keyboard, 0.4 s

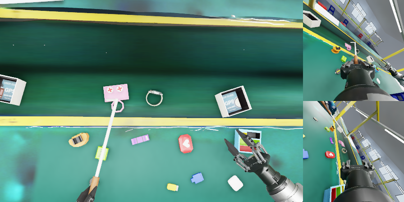R 300 708 -19, -62 20 76, 32 -82 48, 60. L -136 719 -172, 45 41 79, 74 -66 -8, 20. Camera 868, 6 99 13, 100 -6 0

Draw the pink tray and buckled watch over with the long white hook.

R> d27 f11 s5 i17 q21 l16 x7 L> a84 s17 i6 q1 j18 x20
